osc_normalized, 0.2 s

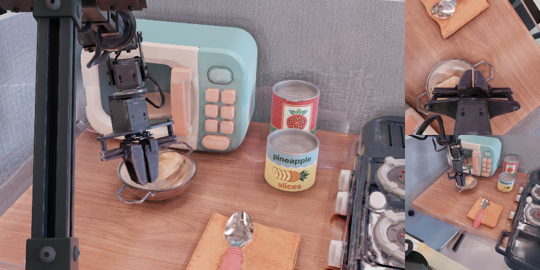R 347 96 43, -28 -25 -93, -80 60 8, 7. Camera -172 -142 413, 83 26 -49, 30 -95 0

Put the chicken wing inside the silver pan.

[-0.002, -0.002, 0.002, 0.000, 0.000, 0.000, 0.97]
